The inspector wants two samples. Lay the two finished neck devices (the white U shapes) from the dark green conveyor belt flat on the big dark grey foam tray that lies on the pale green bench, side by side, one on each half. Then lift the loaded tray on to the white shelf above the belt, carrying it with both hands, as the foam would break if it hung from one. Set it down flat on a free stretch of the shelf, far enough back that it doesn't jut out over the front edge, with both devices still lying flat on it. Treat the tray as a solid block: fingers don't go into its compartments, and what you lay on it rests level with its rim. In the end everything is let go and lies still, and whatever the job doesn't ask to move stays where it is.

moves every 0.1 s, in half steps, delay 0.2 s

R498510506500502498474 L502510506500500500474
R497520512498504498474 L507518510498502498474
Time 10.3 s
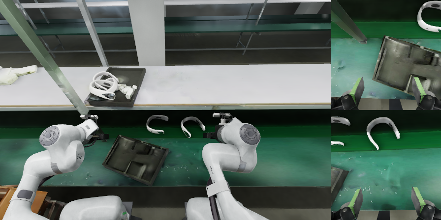C548 R568672354499587550600501500087e553630203 L400672352499587550600499502087e420631203

R492544527498508494474 L514542523498504496475
R489564541495512490489 L522560537498506494492
R492558537495512490500 L522552537498506494500
R495566540493516488500 L527558540497506492500
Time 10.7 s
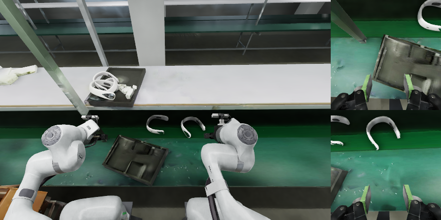C548 R567675355500587550600500500061e553628204 L400675353499587549600499502061e420630204

R499568544495518488500 L529560542497506490500
R499576550495520486500 L531568546497508488500
R504558538495516488500 L526552536497506490500
R505560540495516486500 L526556538497506490500
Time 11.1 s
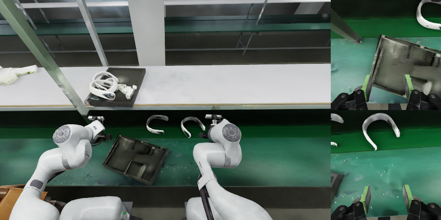C548 R564685361506588548600496495062e551622211 L403684358502588547600498500061e417624209

R503562544495516486500 L527558540497508490500
R499572548495518484500 L529568546497508490500
R500558538495514488500 L524554537497508492500
R501562542495514488500 L525558539497508492500
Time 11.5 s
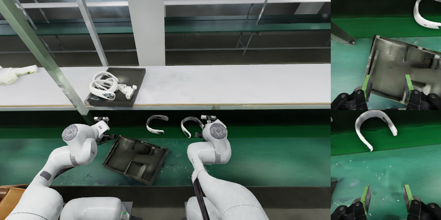C548 R563695366513588545599491489062e547615221 L406693363506589545600494498061e414618217

R501564546495516488500 L527560540497508490500
R497570554495518486500 L529566546497508490500
R497552546497514490500 L522552537497508492500
R495556552497514490500 L523558541495508492500
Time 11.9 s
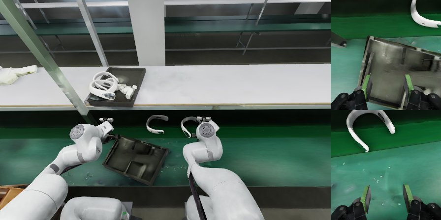C548 R562705371521589541598485484062e543610233 L410702368510590543599491495061e411612227

R496560556497514490500 L523560545497508492500
R494568561497514490500 L525564552497508490500
R488572567496508494500 L530570560497506492500
R484572571498502498500 L532574566498506494500
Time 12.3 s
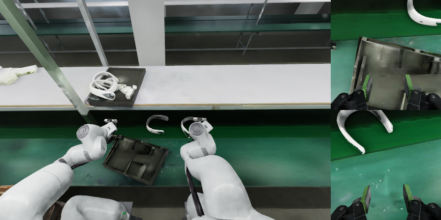C548 R561715376528588538595478479062e539606247 L413711372515590541599487492061e408607240

R484564569498498500500 L530568566
R482556569500490506500 L535564572500500500500
R480550567501484510500 L539558578504496504500
R482542563503480510500 L539550578506494506500
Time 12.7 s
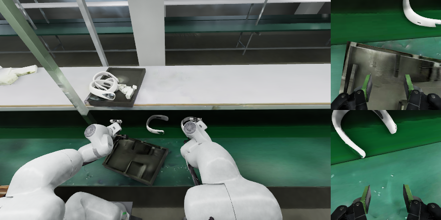C548 R558725383531588536595475480062e540604264 L418722379519590540598483491061e406604256

R480540561503476512500 L543544579508492507500
R478538562503474514500 L545542581509490509500
R478536560503472514500 L545536581511488509500
R480536559503470514500 L546536585511488509500
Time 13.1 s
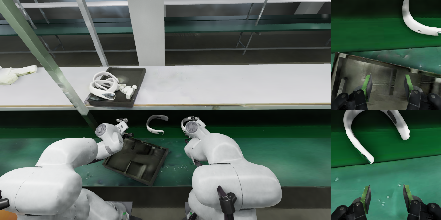C548 R556732391523589540597479491062e548604276 L425729388516589543599485494061e412604273

R482536561503468514500 L548538585511488511500
R484536561503468514500 L548538585511488511500
R484538561503466514500 L550540585513486511500
R482538561503464514500 L552540585513482509500
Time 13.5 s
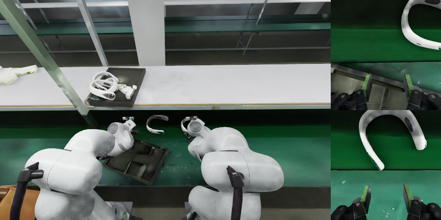C548 R552737398512590543599485505062e556606286 L433734399510587547599489499061e422606287

R482538559503466514500 L553538583512482507500
R482538561505466514500 L553538583512482507500
R480536559505466514500 L549536583513482509500
R478532558505468514500 L543532579513482509500
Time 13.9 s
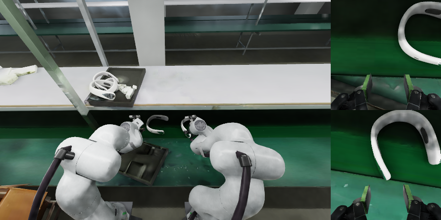C548 R550742405499590544597490522062e566611295 L441740409503585552600494505061e434612298

R481522545503476512500 L532522566512486507500
R483516541503480512500 L528516558512486505500
R484512537503484510500 L519512551510488503500
R488512533503486508500 L515508545508488503500
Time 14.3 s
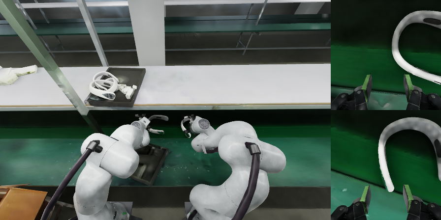C548 R548747411488589544593495536062e577617303 L448746418496583556599497510061e448621304

R490510529502488506500 L515506539508490503500
R489510523500488506500 L514506531506490502500
R491506519500490504500 L514506525504492502500
R493504518500492504500 L512506523504492500500
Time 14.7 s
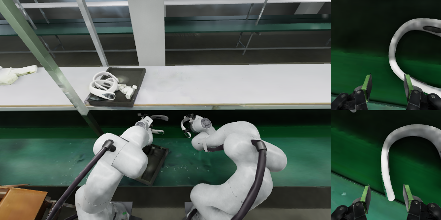C548 R546749414481588544590498543062e583621306 L451747424492581558599499514061e455626306

R495504516500492504500 L509504521504492500500
R495504516500492504500 L509506521504494500500
R495504514500494504500 L509504519502494500500
R497502512 L507502514502494500500
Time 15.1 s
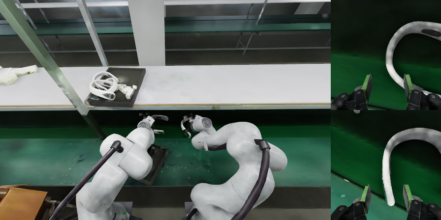C548 R545750416478587543588499547062e587624307 L453749426490580560599500516061e460630306

R497500510 L503500510
R497498508 L502498506
R498496506 L500498504
R500498504 L500496504
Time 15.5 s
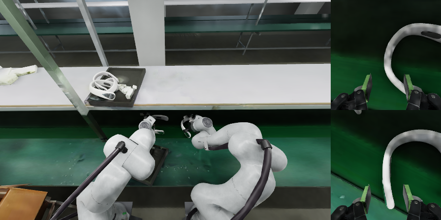C548 R545751417476587543588500548062e589626308 L453749428489579560599501517061e462632306

L500496504
hold
hold
hold
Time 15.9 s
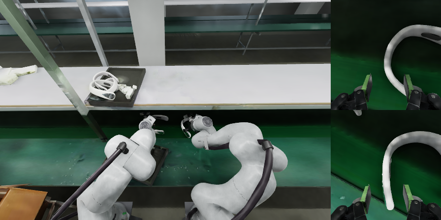C548 R545750418476587543588500548062e590627308 L453749428489579560598500518061e463632306

hold
hold
hold
hold
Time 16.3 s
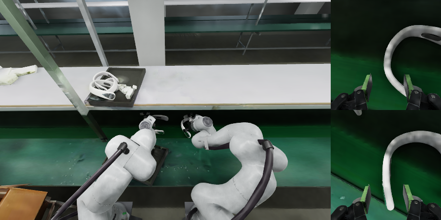C548 R545751418476587543587501548062e590627308 L453749428488579560598500519061e463633306

R496508502 L497510508
R492518506 L495518516500504500500
R485540517 L488540537
R482554525 L485554551500506500500
R480550527 L483548551502508502500
R478546529 L487544551504508504500
R482538529 L493536547504508504500
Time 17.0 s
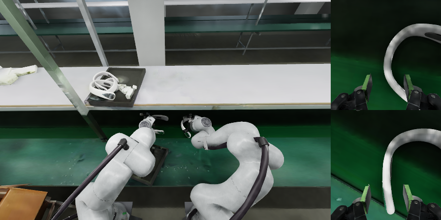C548 R544756419476588542587500550062e589629312 L452755431489580559598499519061e461635311

R488532527 L501530542504510504500
R492526525 L502524536504510504500
R491520523 L502518532504510504500
R493514518 L502512526504508504500
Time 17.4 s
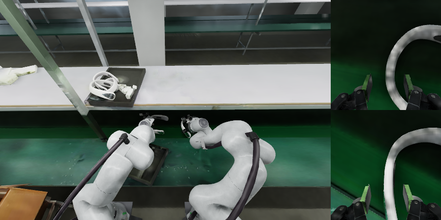C548 R541762421476588541586500550062e587633318 L450761436490580559598498520061e459641318

R493510516 L502508524502508506500
R495508514 L501506522502508506500
R495510514 L501508522502508504500
R495510514 L499510522502508504500
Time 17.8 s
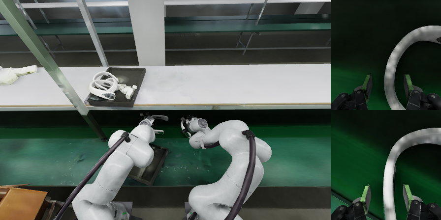C548 R541765423476588541586500550062e586636320 L450765439490580560598498519061e459644321

R495508514 L497508520502508504500
R495504512 L499504516502508504500
R497500510 L501498512502508502500
R497498508 L503496510502508502500
